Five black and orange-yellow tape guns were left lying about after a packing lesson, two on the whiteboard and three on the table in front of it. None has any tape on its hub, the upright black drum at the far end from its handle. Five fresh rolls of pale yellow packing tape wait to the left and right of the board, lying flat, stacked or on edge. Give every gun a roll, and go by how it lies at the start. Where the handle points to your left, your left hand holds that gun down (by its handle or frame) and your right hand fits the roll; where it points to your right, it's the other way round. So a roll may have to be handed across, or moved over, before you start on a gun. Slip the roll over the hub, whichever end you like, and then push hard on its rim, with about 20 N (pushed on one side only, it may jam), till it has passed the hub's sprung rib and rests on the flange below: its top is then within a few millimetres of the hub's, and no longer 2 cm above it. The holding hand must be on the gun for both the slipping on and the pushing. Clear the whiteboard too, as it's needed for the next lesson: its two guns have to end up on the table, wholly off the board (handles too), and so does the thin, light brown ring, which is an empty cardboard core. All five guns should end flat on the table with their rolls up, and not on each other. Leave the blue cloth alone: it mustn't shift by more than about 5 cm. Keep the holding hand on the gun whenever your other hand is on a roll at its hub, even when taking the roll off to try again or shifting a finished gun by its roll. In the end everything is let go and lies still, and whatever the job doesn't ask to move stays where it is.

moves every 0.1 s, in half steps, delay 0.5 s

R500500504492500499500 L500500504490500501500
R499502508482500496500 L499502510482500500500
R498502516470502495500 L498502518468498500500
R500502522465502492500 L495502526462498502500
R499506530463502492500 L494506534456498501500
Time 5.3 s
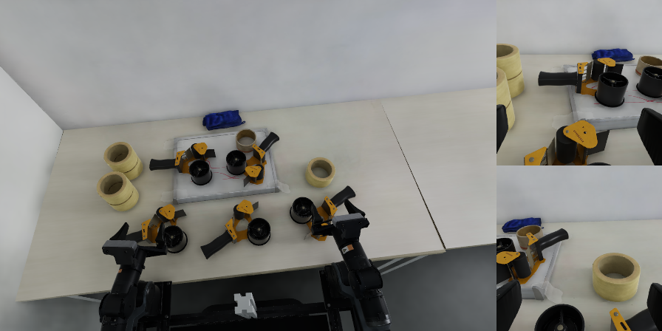C560 R562698330484525595599503515100 L425699319503520598600497497100

R498510534461502492500 L494512538453496503500
R498516540461502492500 L491518541453496503500
R497518544459502491500 L491524545453494503500
R504518533468508496474 L474520551466486500460
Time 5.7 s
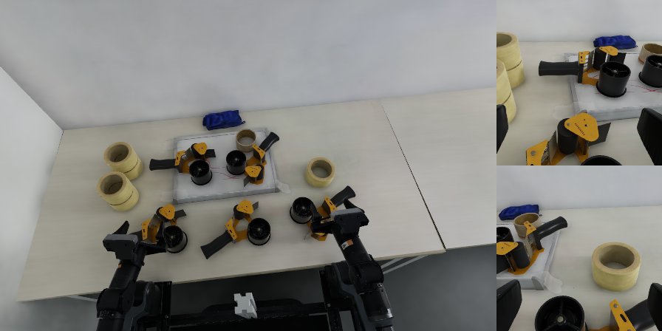C560 R561699332485539591599503515100 L425700321503534594600498497100

R510514519476514499474 L459514558478480500460
R515514510480520502486 L447508562486476498461
R515514508482522502500 L442502570492476497480
R517514510482522502500 L440500572494478497493
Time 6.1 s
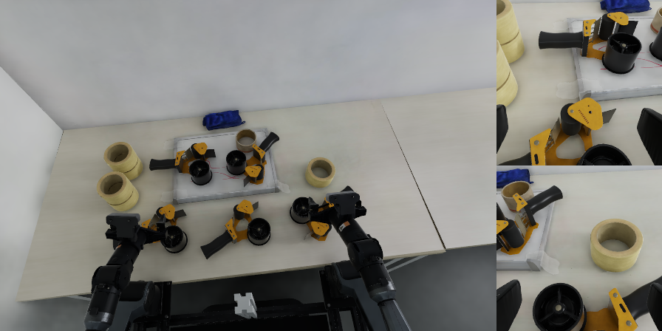C560 R561701338488560579599502513100 L424703326501558581600499500100

R513508508488516501500 L460498552498484498500
R511508507488514501500 L460500552498486498500
R513510508486516502500 L451504557494484495500
R515512510481520504500 L440500568494484497500
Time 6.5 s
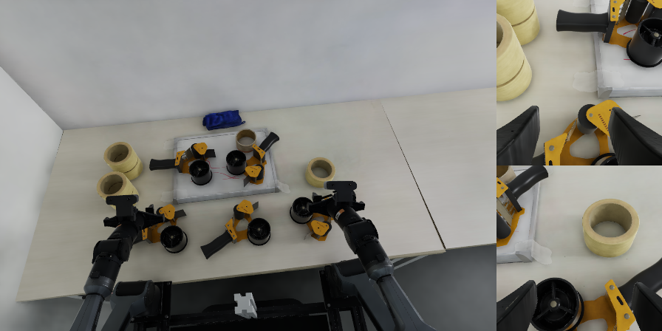C560 R562704340495571571600505503075 L416706335491569572599500512047

R511508507488516503500 L458500552496488498500
R513508508488518503500 L458500552496488498500
R515510508486520502500 L451502557494488495500
R517512508481522504500 L440504566492486495500
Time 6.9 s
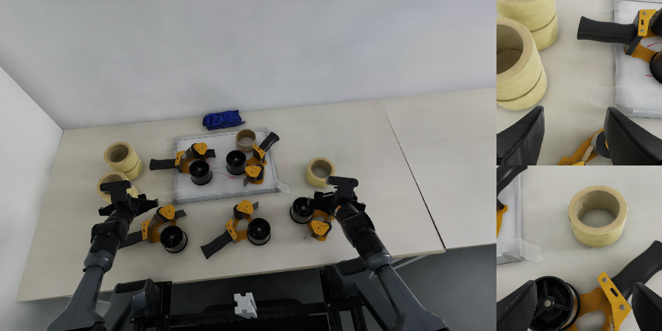C560 R564706341500576565600507493075 L409707344486572568598500520046

R515508508486516502500 L457504545494490497500
R515510506486516502500 L459506546492490495500
R515512506485518504500 L452508551492490495500
R515514506481522506500 L441510562491488495500
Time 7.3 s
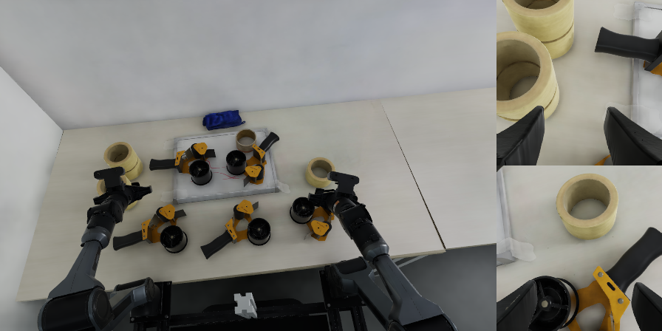C560 R565708341504581558598508482075 L402708353483575564596500526046

R511510505487518505500 L457508543492492497500
R511510505485518504500 L457508543492492495500
R515514506483520506500 L452508549491492495500
R517514508481522506500 L441510560489492495500
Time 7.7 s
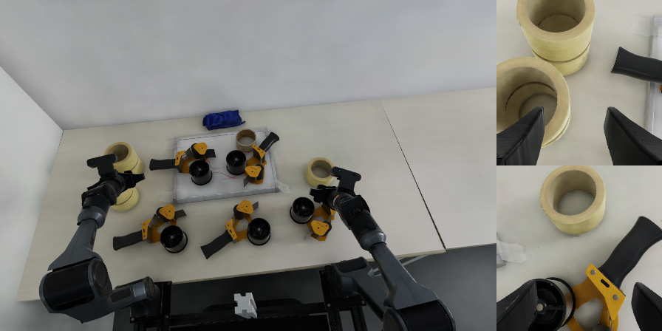C560 R567710342507586551596508473075 L394709362481578560595500531046

R511510505487516505500 L457508541492494495500
R512510503487518505500 L457508541492494495500
R514512504483520506500 L452508549491494495500
R517514506481524508500 L443508558491492495500
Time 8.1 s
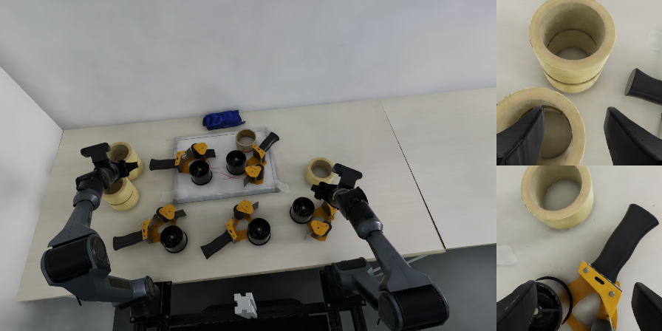C560 R569712343510590542592508462075 L387710371480580556594499535046

R512512503485518506500 L459508540492494495500
R514512504485518506500 L462508534492494495500
R515514506483520508500 L464506532492494495500
R515514506481522508500 L462506534492494495500
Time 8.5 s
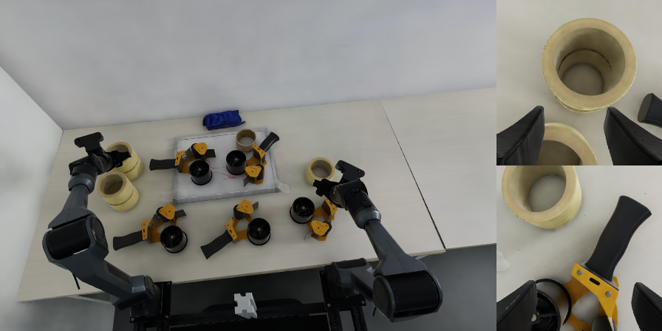C560 R571714344510594533588507453075 L379711379480583551592499538046

R510510503487516507500 L474504519494496497500
R514514504483520508500 L485504506
R518516504479524510500 L494502499
R514514504481522508500 L494502499
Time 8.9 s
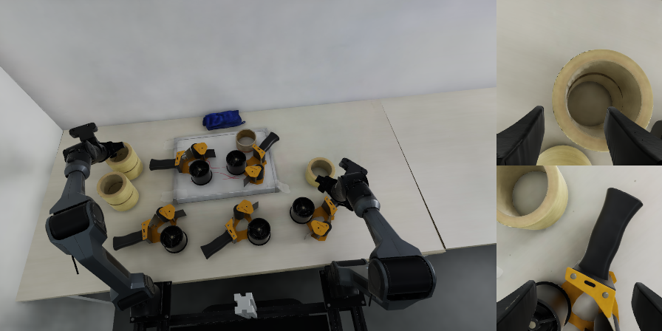C560 R573716345510597524582506443075 L373712387480586548591498540046

R512512501483520508500 L494502499
R512512501483520508500 L494502499
R514514502483520508500 L496500500
R512512501485518506500
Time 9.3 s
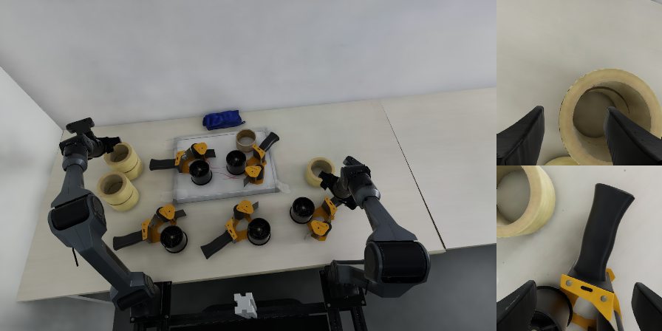C560 R575718346507599514575504434075 L370713389481587546591499541046

R512512501485518506500
R512512501485518508500
R510508501487514507500
R504504498492508503500
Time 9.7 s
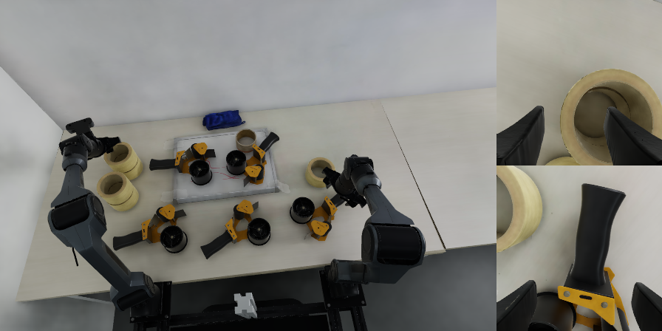C560 R576720348504600506568502426075 L370713389481587545591499542046

R502502498496504502500
hold
hold
hold
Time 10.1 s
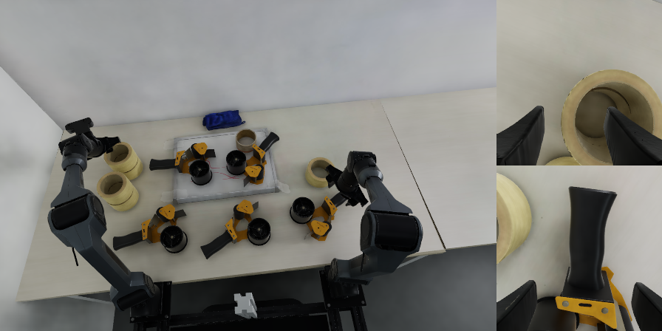C560 R578722348501600499561499421075 L369713389481587545591498542046

hold
hold
hold
hold
R502528500 L496516496
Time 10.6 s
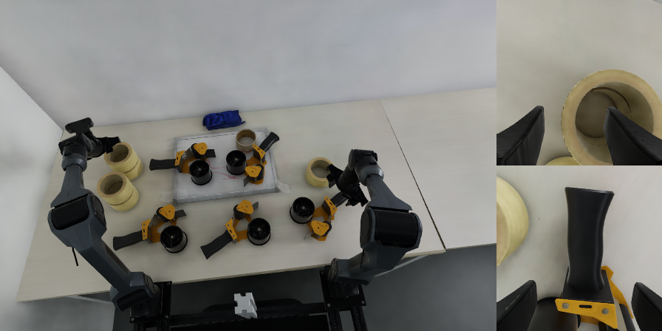C560 R578722348500600498560498420075 L369713389481587545591498542046

R502556500 L495532491500498500500
R502578498500502500500 L495548491
R504588500 L496554496
R502582502 L498554500
R502574502 L500550502
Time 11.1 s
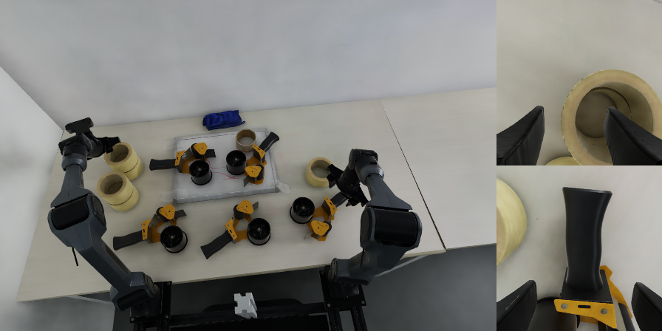C560 R578722348500600496560497420075 L369713389480587545591498542046

R500548502 L500534502
R500526500 L502520500
R500510500 L502508500
R500506498 L502504502
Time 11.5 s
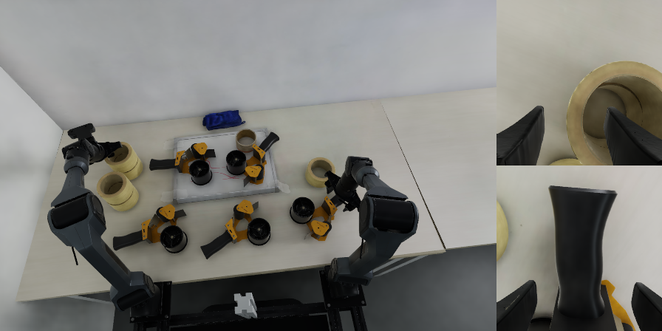C560 R579736347500600495559496419075 L368721388480588544590499544046

R500504496500500500460 L502502502502500500460
R498504496500500500460 L502502500502500500460
R498504496500500500460 L504504500502500498469
R500502496500500500460 L502504498500500498484
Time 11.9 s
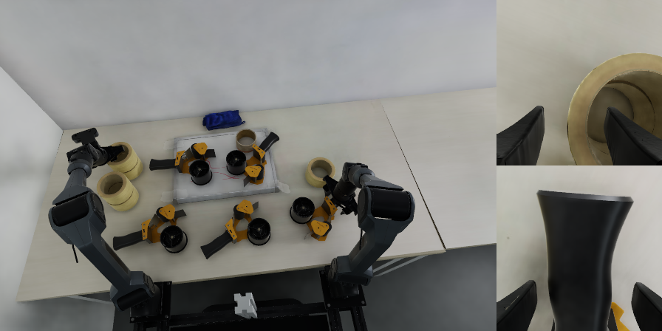C560 R579741348500600496559497419075 L368725388480588544590499543046

R498502496500500500460 L502504498500500500484
R498502496500500500460 L502504498500500500484
R500498498 L502488498
R500494498 L500472498
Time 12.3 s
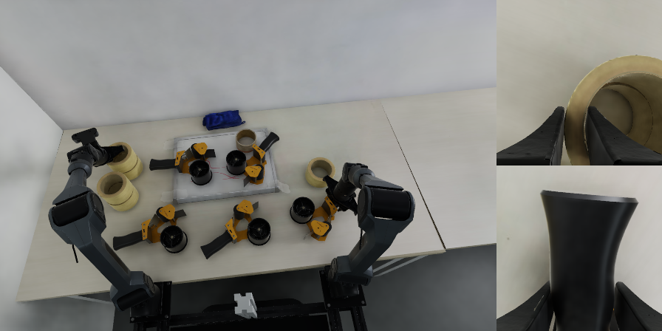C560 R579741348500600496559497419046 L368725388479587545590499543017

R498494498 L500454498
R498494498 L500440500
R498496498 L498430504
R498496496 L493426507506500503490
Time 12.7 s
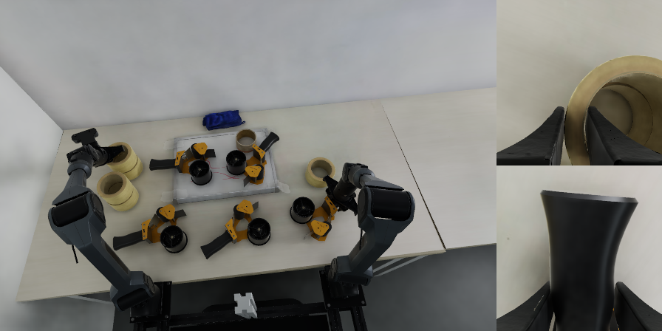C560 R579741348500600497559497419046 L368725388480587545590499543017

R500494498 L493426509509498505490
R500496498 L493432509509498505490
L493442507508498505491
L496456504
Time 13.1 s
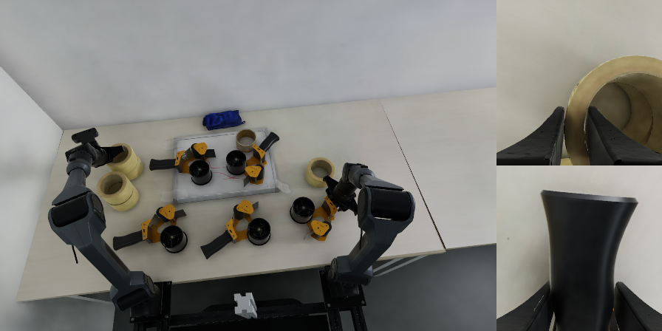C560 R579741348500600497559497419046 L369723386482589541590498543017

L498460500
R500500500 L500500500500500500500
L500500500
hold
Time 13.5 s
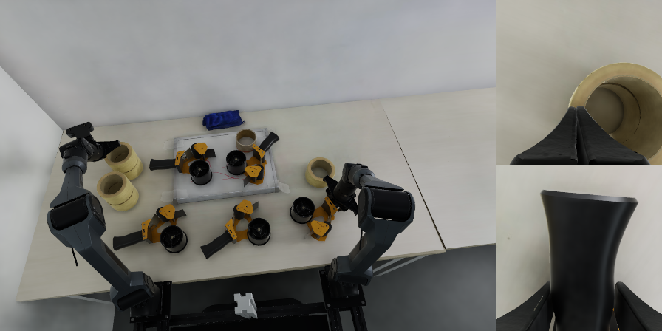C560 R579741348500600497559498419046 L368716388481587545590498543000

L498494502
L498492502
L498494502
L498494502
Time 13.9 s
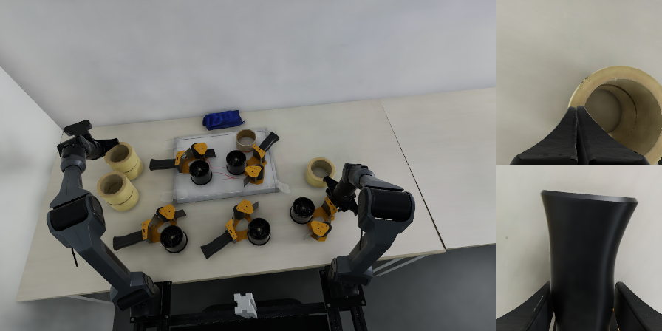C560 R579741348500600497559497419046 L369715388481588544590498544000

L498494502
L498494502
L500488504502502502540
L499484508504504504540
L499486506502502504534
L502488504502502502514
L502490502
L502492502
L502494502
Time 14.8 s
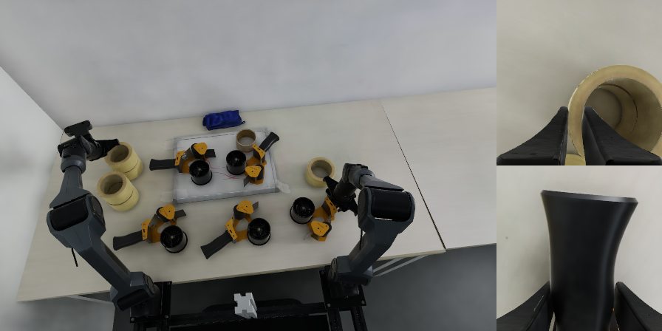C560 R579741348500600497559497419046 L368714388481587545590498544031

L502494502
L502494500
L504496500
L502496500
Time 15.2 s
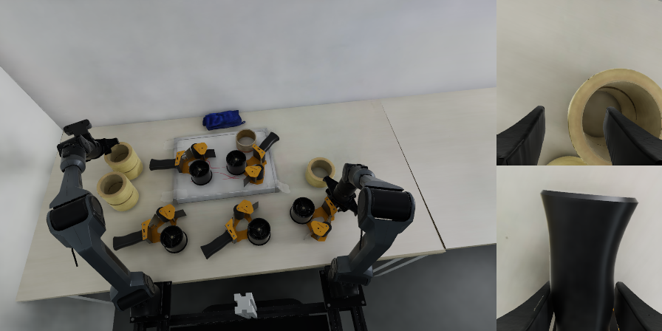C560 R579741348500600497559497419046 L368714388480587545590498543045

L502496500
hold
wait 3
L502518498
L504534496
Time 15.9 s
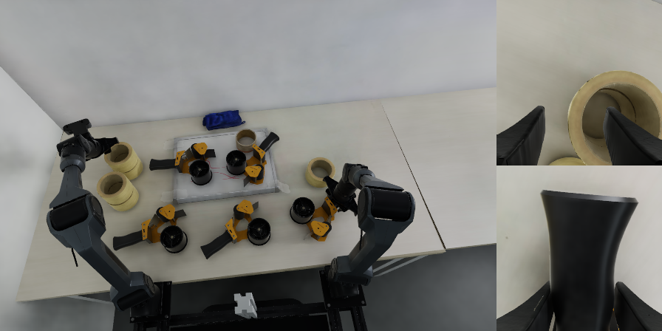C560 R579741348500600497559497419046 L368713389480587546590498543045

L504532496
L502536498498498500500
L500536500
L500540500
L500538498
L500538498
L500536500
